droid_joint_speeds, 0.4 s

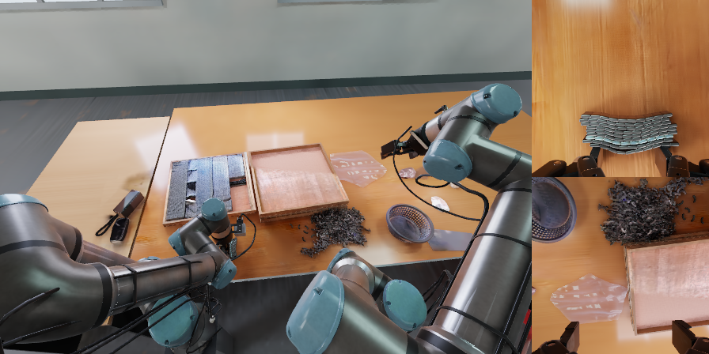R joints 46 -126 111 -94 -70 -41, 375 -365 412, 46 4 -89, 0 100 4, 87. L joints 43 -100 154 -144 -90 -138, 275 212 11, 0 0 -100, -100 -1 0, 55. Camera -118 69 925, 64 -3 -76, -6 -100 -1

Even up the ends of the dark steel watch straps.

[0.00, 0.00, 0.00, 0.00, 0.00, 0.00, 0.00, -0.44, -0.60, 0.32, 0.06, 0.36, -0.44, 0.38]
